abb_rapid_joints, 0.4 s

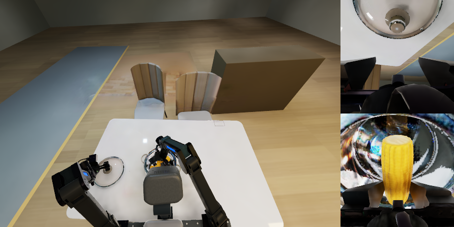R joints 31 144 106 -52 -20 -91, 362 39 129, -21 32 -92, -86 -52 1, 44. L joints 38 109 42 18 19 17, 355 454 173, 65 13 -75, -21 98 -1, 84. Camera -52 -47 1088, 69 -1 -72, -5 -100 -3
T_ROB_R: MoveAbsJ [31.4,143.7,105.7,-52.0,-20.4,-90.5], vmax, fine, tool0;
T_ROB_R: g_MoveTo 44.3;
T_ROB_L: MoveAbsJ [37.6,108.8,41.6,17.9,18.9,16.6], vmax, fine, tool0;
T_ROB_L: g_MoveTo 84.3;

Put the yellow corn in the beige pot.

T_ROB_R: MoveAbsJ [30.7,149.5,104.1,-44.5,-21.2,-91.5], vmax, fine, tool0;
T_ROB_R: g_MoveTo 0.0;
T_ROB_L: g_MoveTo 84.6;
